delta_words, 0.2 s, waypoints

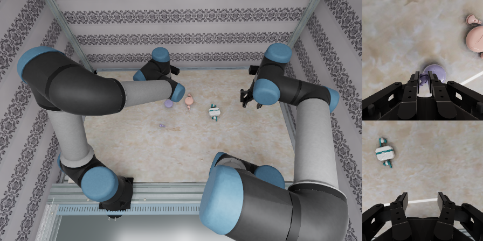R 297 724 483, 0 100 0, 99 0 -11, 50. L -99 888 667, 0 100 0, 85 0 -53, 15. Camera 951, -1 87 49, 100 2 0

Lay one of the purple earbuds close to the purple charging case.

R right 0 close 1 L right 25 down 16 away 20 cw 5 close 15
